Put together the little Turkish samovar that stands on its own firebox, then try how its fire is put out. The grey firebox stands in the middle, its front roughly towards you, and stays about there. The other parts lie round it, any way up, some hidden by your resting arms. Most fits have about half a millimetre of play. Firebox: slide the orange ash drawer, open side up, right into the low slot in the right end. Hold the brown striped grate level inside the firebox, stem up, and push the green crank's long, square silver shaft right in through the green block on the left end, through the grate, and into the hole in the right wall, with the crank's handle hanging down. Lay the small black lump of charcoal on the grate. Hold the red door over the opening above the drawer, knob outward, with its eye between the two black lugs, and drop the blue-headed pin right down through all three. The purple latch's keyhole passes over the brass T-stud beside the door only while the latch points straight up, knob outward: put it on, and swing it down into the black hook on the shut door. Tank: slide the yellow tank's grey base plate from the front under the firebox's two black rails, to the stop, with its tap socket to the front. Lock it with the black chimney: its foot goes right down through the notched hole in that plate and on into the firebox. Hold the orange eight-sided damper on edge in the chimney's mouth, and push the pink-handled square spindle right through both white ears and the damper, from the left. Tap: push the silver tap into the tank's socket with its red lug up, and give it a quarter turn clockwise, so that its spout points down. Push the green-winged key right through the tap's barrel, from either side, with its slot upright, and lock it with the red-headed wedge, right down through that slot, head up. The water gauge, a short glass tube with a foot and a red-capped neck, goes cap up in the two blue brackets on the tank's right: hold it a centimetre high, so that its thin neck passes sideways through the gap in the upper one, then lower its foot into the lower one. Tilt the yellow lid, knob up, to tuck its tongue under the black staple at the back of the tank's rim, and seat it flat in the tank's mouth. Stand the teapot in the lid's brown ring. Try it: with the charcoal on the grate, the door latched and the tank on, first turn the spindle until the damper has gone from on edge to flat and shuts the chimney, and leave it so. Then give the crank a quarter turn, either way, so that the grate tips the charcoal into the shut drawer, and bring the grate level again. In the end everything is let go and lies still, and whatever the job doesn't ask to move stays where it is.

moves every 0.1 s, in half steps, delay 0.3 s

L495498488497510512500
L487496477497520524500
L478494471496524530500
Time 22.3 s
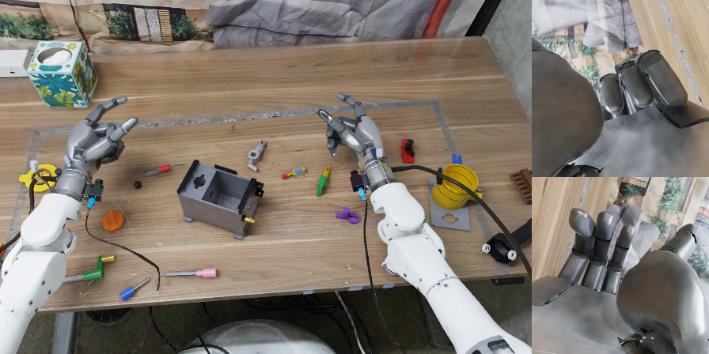C557 R535682409438451561542545579095e579655267 L433672397590502543460540582095e402652255

L478494469496526530500
L480490469496526530500
L478488469496524530500
L478488467496524530500
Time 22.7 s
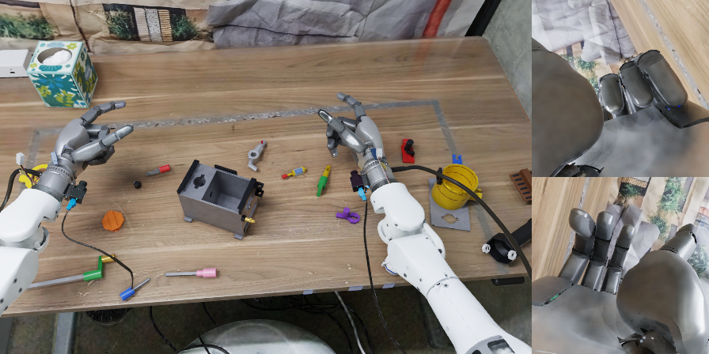C557 R535682409438451561542545579095e579655267 L431672392594517530466537586095e396647254

L478488465496524530500
L478490465496526530500
L478490465496526530500
L476490464498524530500
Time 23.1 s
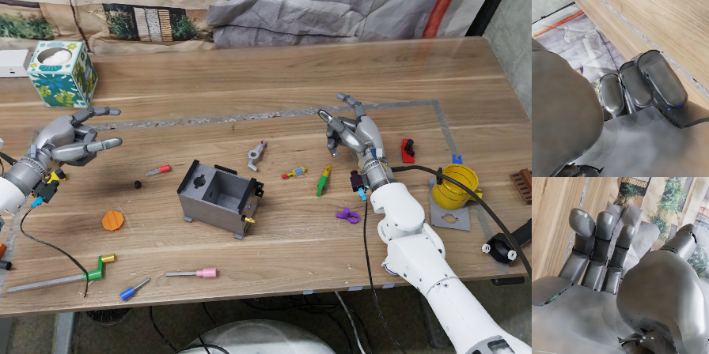C557 R535682409438451561542545579095e579655267 L427671384591540510475534591095e386637254

L476490462498524530500
L478490463496526530500
L478490463496526530500
L478488465496524530500
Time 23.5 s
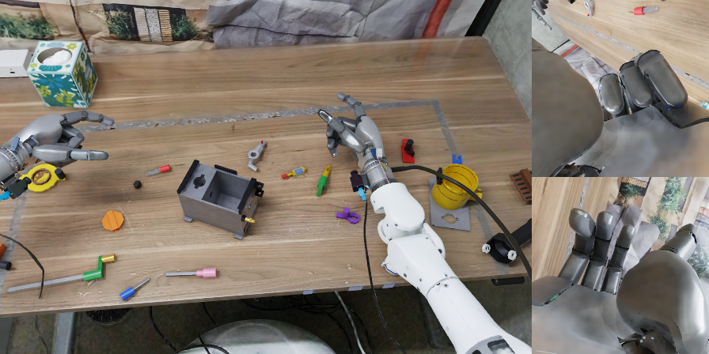C557 R535682409438451561542545579095e579655267 L422670376581558493485532593095e379628255

L480490463496524530500
L480490463496526528500
L480490465496526528500
L480490469496526530500
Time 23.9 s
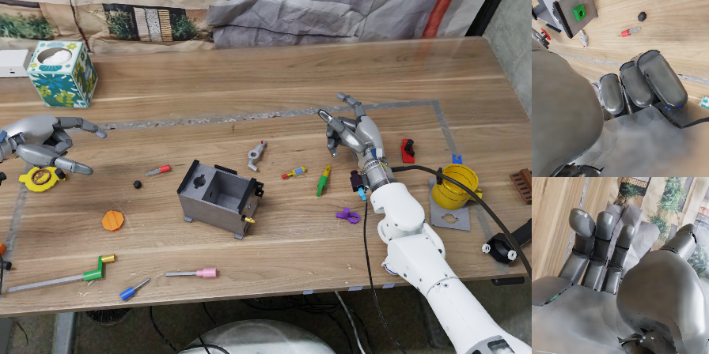C557 R535682409438451561542545579095e579655267 L418669368565573477495534594095e375620256

L482488469496524528500
L491490481499516516500e502502506
L493494486499514516500e504508506
L495494484499514516500
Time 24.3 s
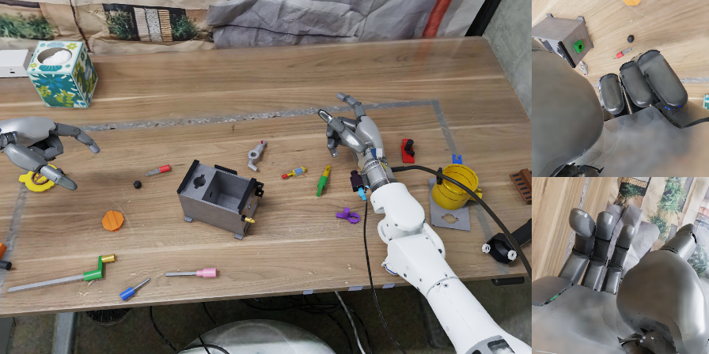C557 R535682409438451561542545579095e579655267 L414668360544583464505537593095e374615258

L493490486499514516500
L493492492499510510500
L495496492499510510500
L493498490499510512500
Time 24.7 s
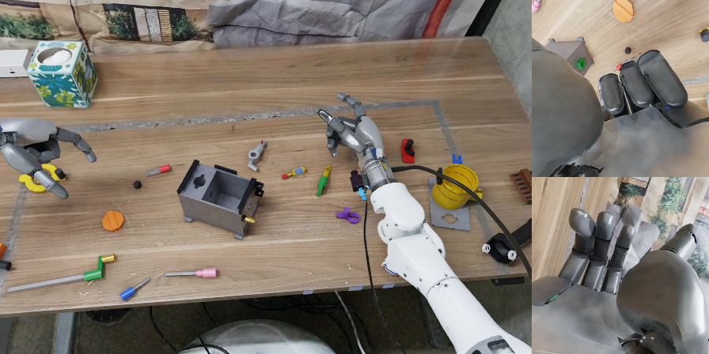C557 R535682409438451561542545579095e579655267 L413667357531586459510540591095e374614260

L495496488499512514500e504504506
L493496488499512514500e503504508
L500492494499508508500
L500494498
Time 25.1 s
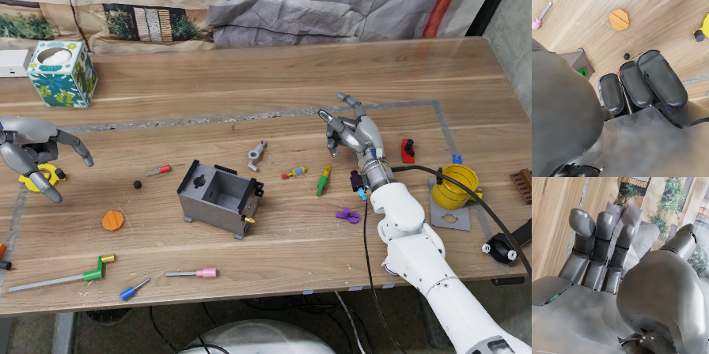C557 R535682409438451561542545579095e579655267 L411667354520588456512542590095e374613261

hold
hold
hold
hold
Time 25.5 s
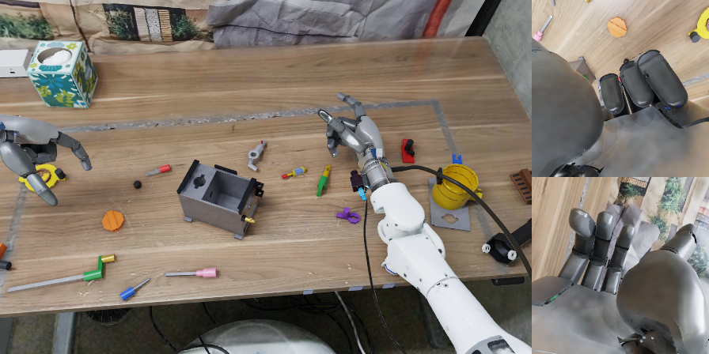C557 R535682409438451561542545579095e579655267 L411666353516588455514543589095e374613262

L477512517508498504500
L454524531515494509500
L444530537519492511500
L463520520510494507500
L461518516510496507500
L448524525515496509500e504516492
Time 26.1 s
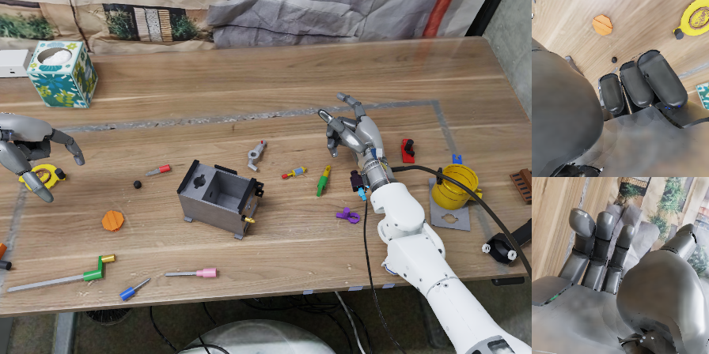C557 R535682409438451561542545579095e579655267 L404670359511593465509534593095e374613261

L436530526517494511500e507520490
L463520516512496505500
L461518510512498505500
L447524513515498511500
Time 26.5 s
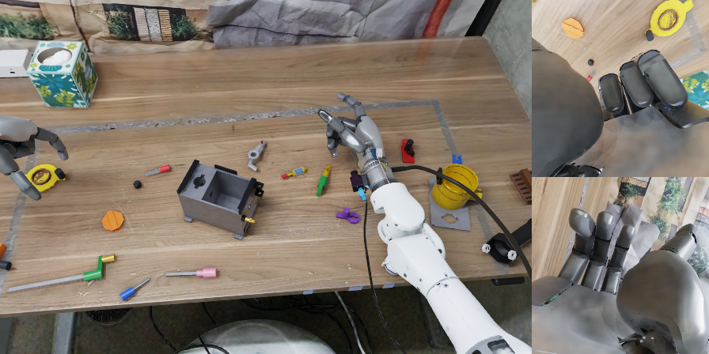C557 R535682409438451561542545579095e579655267 L395674363506596472505527596095e374614260

L433532512517498513500
L458520505510498507500
L456522497508500506500
L442526498513504511500e503512490
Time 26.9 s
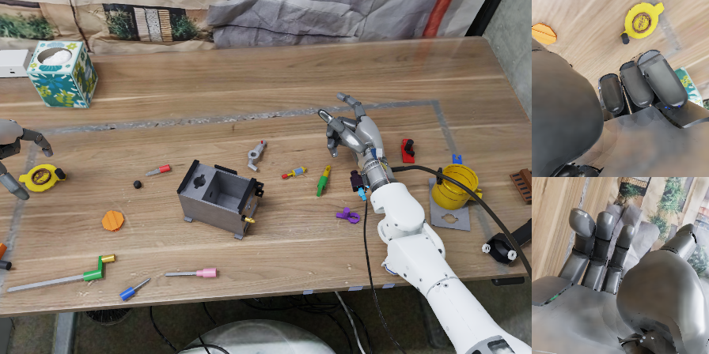C557 R535682409438451561542545579095e579655267 L384678367499599485502515599095e374616259

L430534494515502515500e503514488
L460522495510500507500
L465522482508504504500
L453530475509508509500
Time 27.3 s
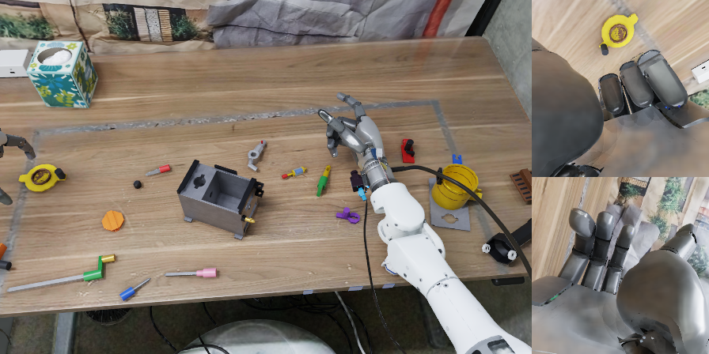C557 R535682409438451561542545579095e579655267 L373683367490599494503507600095e374617257

L436540464509508511500
L461524476506504506500
L468526464502504504500
L467530454502510504500e501506492
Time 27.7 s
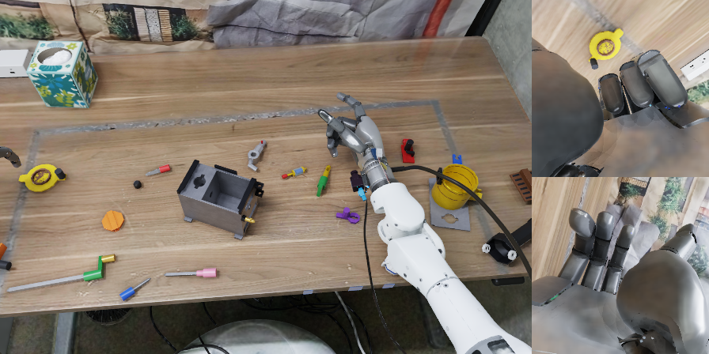C557 R535682409438451561542545579095e579655267 L365688363484599502508499600095e374617255

L456538441500510504500e500506494
L476520466
L480518461500504500500
L479522449500508500500
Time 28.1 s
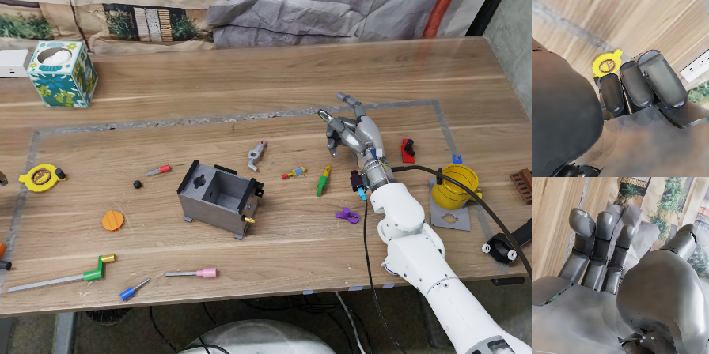C557 R535682409438451561542545579095e579655267 L358694355481598504515498599095e374617253

L476528442496508500500
L481522453496506500500
L490510475
L493514484
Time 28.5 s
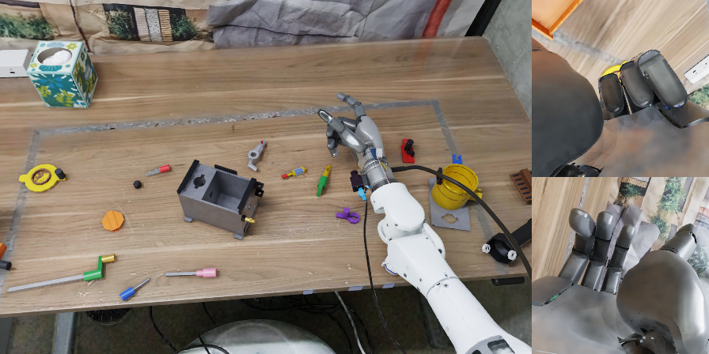C557 R535682409438451561542545579095e579655267 L354698346481598505519499598095e373616252

L495522482
L495524482
L497522486498502498500
L499520488e505508512
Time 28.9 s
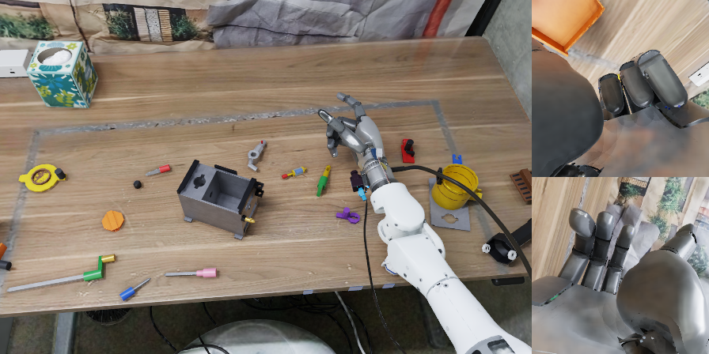C557 R535682409438451561542545579095e579655267 L352700343481598505521499598095e373616252

L501514492
L500510494
L499512490
L499514492
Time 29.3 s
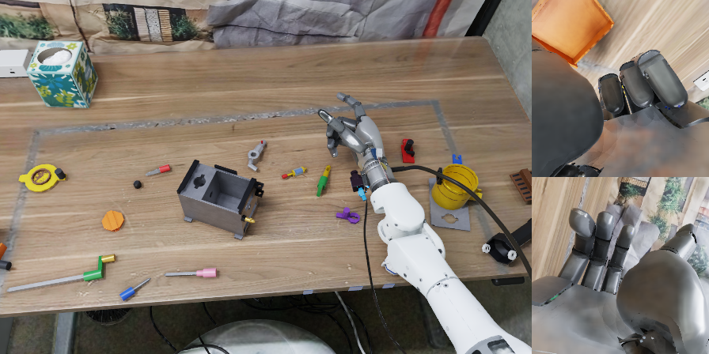C557 R535682409438451561542545579095e579655267 L352704340481598505522500598095e374617253

L501510492e501502508
L500504498
Le501500508
hold
